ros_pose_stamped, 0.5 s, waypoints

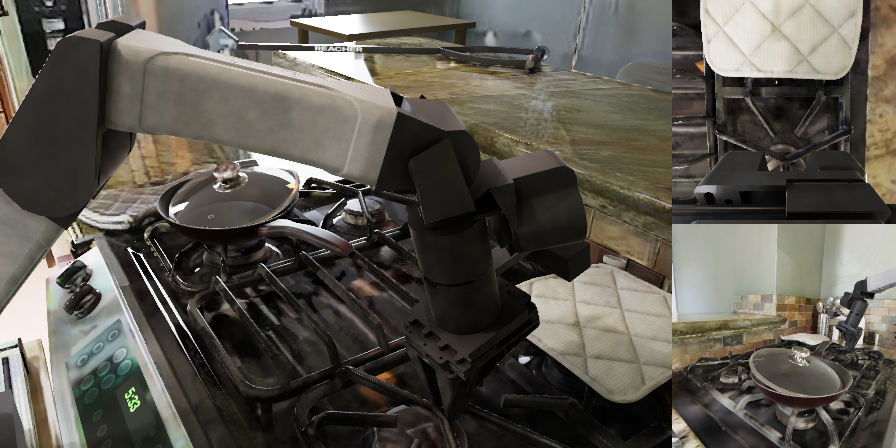R 418 -236 63, 31 -2 -95, 0 -100 2, 12. Camera 136 -523 445, 45 77 -45, 86 -50 0
pose: {position: {x: 0.4178, y: -0.2356, z: 0.0627}, orientation: {x: 0.988, y: 0.003, z: 0.157, w: 0.011}}
gripper: {position: 0.0123}

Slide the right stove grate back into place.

pose: {position: {x: 0.3919, y: -0.2260, z: 0.0629}, orientation: {x: 0.991, y: 0.001, z: 0.136, w: -0.002}}
gripper: {position: 0.0000}
